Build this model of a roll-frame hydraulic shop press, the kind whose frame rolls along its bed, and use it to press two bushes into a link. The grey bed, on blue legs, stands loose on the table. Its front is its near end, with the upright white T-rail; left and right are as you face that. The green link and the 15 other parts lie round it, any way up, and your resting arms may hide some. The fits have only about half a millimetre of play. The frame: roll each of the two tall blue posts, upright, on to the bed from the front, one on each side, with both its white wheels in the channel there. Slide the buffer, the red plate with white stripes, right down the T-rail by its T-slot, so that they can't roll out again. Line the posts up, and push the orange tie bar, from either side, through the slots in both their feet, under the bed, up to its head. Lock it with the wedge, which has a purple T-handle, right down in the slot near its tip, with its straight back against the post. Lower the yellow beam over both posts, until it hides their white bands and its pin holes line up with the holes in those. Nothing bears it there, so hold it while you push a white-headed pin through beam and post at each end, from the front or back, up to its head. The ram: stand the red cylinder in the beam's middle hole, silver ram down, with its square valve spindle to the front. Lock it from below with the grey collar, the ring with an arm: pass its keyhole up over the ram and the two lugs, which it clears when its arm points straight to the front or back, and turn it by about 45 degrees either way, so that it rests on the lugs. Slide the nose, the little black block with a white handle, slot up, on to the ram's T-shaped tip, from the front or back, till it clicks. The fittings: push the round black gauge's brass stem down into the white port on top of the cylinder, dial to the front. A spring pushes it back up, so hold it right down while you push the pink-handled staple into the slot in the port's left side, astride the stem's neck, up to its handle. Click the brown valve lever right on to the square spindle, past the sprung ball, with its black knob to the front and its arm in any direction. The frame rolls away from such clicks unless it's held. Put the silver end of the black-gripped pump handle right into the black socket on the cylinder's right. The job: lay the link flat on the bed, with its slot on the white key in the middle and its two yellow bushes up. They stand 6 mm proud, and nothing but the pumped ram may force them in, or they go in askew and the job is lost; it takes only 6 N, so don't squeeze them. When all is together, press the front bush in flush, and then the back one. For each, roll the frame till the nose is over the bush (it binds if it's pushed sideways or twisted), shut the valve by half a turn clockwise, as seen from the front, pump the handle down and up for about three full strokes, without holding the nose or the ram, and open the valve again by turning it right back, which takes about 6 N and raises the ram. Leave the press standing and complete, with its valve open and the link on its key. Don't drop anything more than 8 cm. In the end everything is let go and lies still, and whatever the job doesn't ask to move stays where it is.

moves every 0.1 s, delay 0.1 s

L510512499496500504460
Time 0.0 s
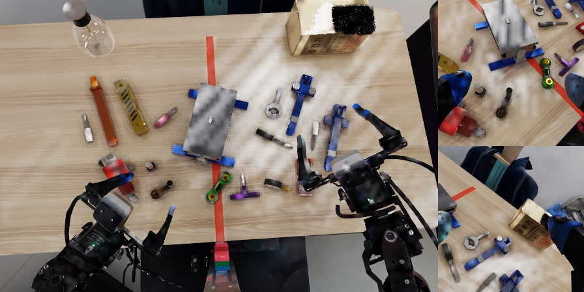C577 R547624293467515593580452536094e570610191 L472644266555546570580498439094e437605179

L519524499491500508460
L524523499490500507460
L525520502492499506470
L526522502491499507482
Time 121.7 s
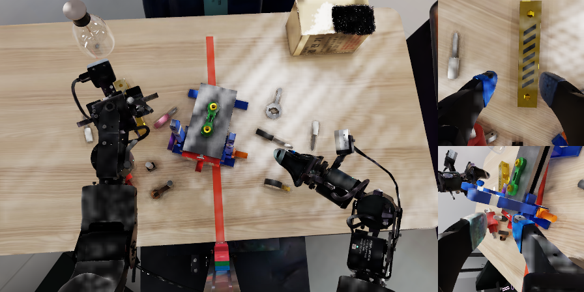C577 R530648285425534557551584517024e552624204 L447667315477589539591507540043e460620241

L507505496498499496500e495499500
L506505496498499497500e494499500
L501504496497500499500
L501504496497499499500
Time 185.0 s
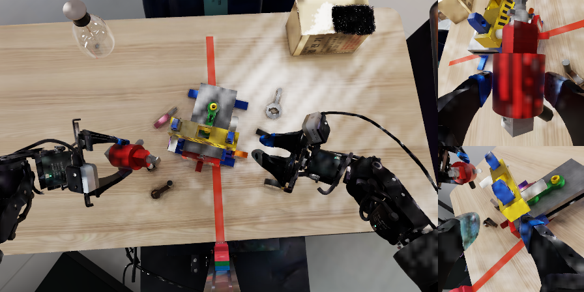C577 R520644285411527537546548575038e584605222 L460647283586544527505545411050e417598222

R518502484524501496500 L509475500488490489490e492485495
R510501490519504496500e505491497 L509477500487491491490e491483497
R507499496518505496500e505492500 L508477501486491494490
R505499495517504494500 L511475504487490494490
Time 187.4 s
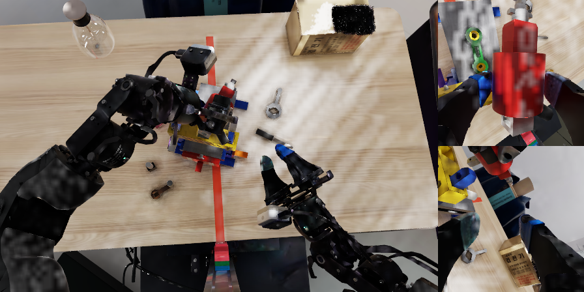C577 R524637283452499588545414524038e584605209 L504637302548586520584463460050e441602253

R497496502505506490500 L527492504500499498490
R498497501503505493500 L520495501
R497496501503504494500 L518494502
R497496501504504492500e486508486 L516494503
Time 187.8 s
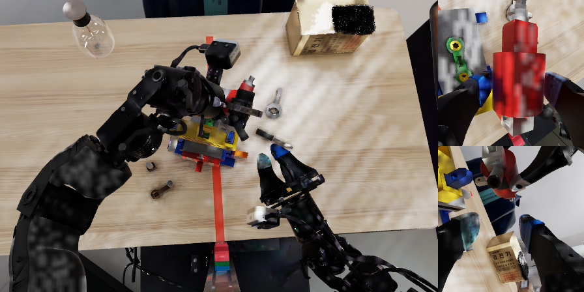C577 R523636284457499590535408516038e580608204 L512637303547586519584462461050e449603257

R496495501504503492500e484509485 L517494503
R499498501502503496500 L512493503
R499499501501503497500 L509493503
R498498501502502496500 L508494503
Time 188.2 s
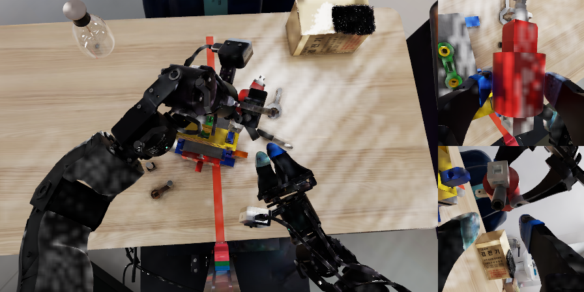C577 R522635284461498592526404509038e576611200 L517636303547586519584462461050e453602258

R498497501502502496500 L510494503
R498498501502502496500e490504493 L510494503
R498498501502502496500e489505492 L509494503
R498498500501502496500 L509494503
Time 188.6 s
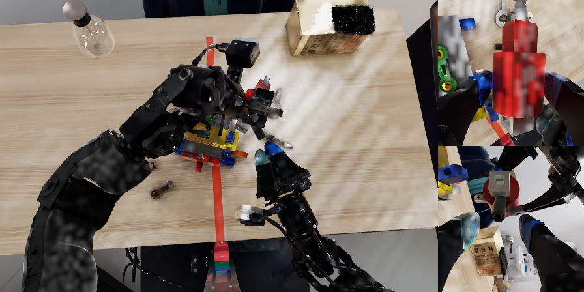C577 R521634285463498593520402506038e574612199 L520636303547586519584462461050e456602259

R498498500501501497500 L507494504
L504494504
L501494504
L501494503
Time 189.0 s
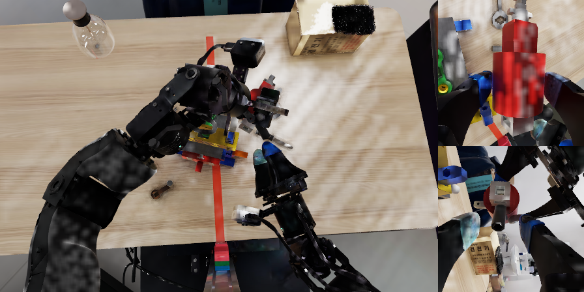C577 R520634285464498593517402505038e572612197 L521636303547586519584462461050e457602259

L501495503
L501496503
L500497502
L500498501
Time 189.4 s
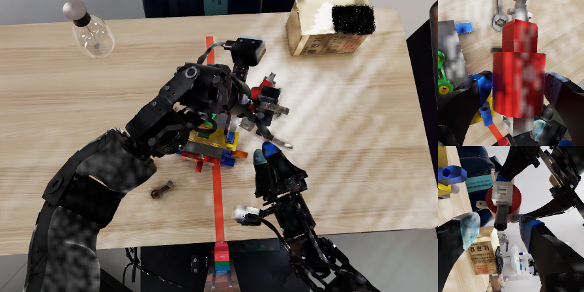C577 R521634285464498593517402504038e572613198 L521635304548586520584463460050e457602259

hold
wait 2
R496500509
R493500517
R493497518
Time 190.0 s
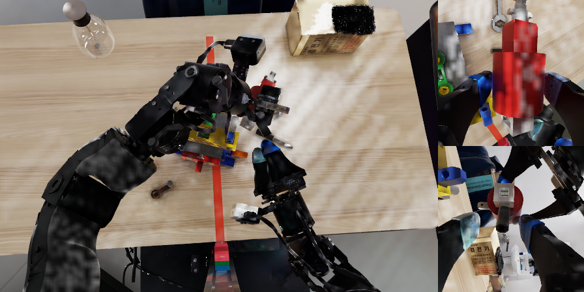C577 R520633288465497593517402504038e571614199 L522635304548585520584463460050e457602259

R494499515
R494500512
R494500511
R495500508
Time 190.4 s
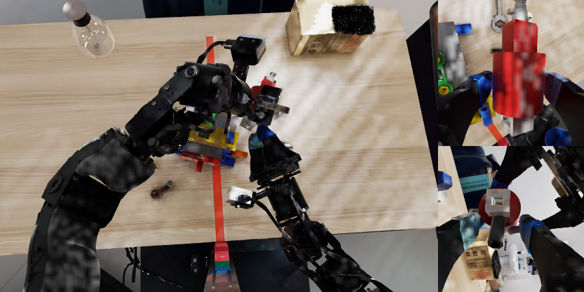C577 R518633292465497594517402503038e569616202 L522635304548585520584463460050e457602259

R495500506
R495501506
R495501507
R495501507
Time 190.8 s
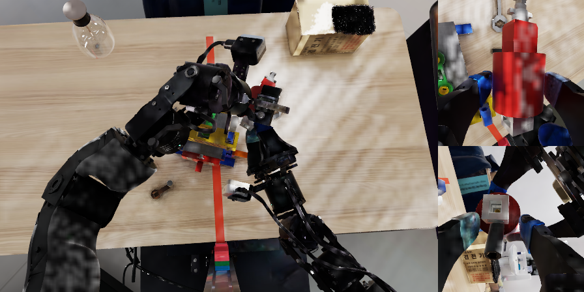C577 R517632296466497594517402503038e567618204 L522635304548585520584462460050e457602259

R496500505
R497500502
R497501500
R497502500500499501462
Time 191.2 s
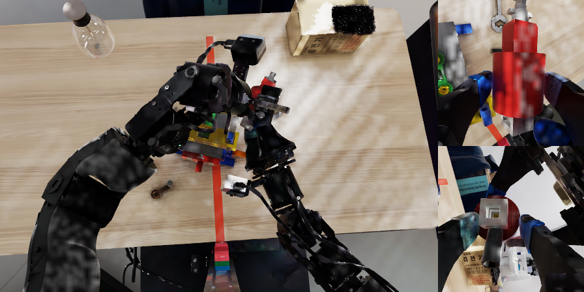C577 R517632297466497594517402503038e566619206 L522635304548585520584462460050e457602259

R497502500500499501462
R499499500500500500477
R499498500500500500477
R499500500500500500477
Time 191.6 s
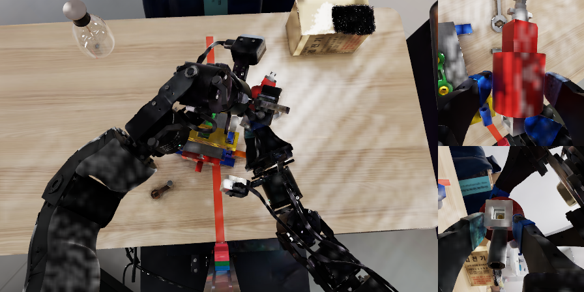C577 R516633297465497594517402504024e566619206 L522635304548585520584462460050e457602259

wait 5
L500500500500500501514
L500500501500500501512
L500500501500500500510
R502496501
